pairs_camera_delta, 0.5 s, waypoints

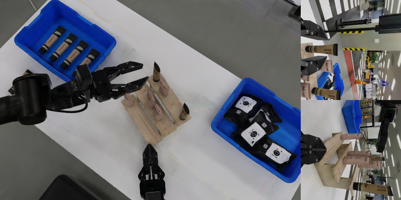R -3 163 965, -7 -88 47, 100 -7 3, 0. L -25 -83 886, 91 -31 28, 38 88 -27, 39. Camera 1027, 0 -30 -96

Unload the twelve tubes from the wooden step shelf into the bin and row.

R: position x=-1 y=+5 z=+7 rotation rx=-1.3 ry=-0.1 rz=+0.1 | L: position x=+43 y=-8 z=+25 rotation rx=-0.2 ry=+1.1 rz=+4.9 grip=+1
